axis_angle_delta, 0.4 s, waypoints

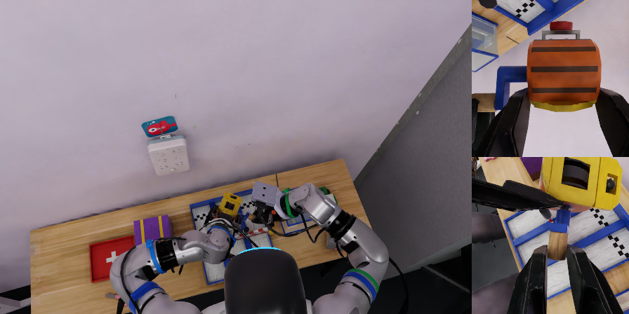R 276 -21 188, -1 70 -72, 95 -21 -22, 15. L 293 50 191, 70 -18 -69, 40 90 16, 50. Camera -32 31 1159, 44 -1 -90, -5 -100 -1

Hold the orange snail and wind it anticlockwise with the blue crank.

right position: 0.5 -0.2 0.2; rotation: -0.02 -0.99 0.17 0.2; gripper: 1.1
left position: -0.1 0.1 -0.2; rotation: 0.32 0.89 -0.33 0.5; gripper: 0.7
